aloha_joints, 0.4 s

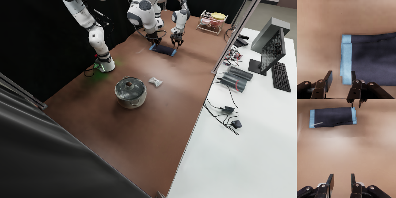R joints 40 -18 -24 -137 21 127 -88, 440 -315 305, 0 42 -91, 100 2 1, 35. L joints -44 33 2 -102 -1 135 45, 500 95 77, 0 1 -100, -100 -7 0, 40. Camera 872 -1143 881, -28 47 -83, 86 52 0
[-0.766, 0.580, 0.038, -1.775, -0.016, 2.352, 0.785, 0.46, 0.707, -0.311, -0.424, -2.394, 0.367, 2.212, -1.528, 0.39]

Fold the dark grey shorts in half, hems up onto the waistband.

[-0.772, 0.651, 0.031, -1.739, -0.024, 2.383, 0.787, 0.45, 0.707, -0.311, -0.424, -2.394, 0.367, 2.212, -1.528, 0.39]
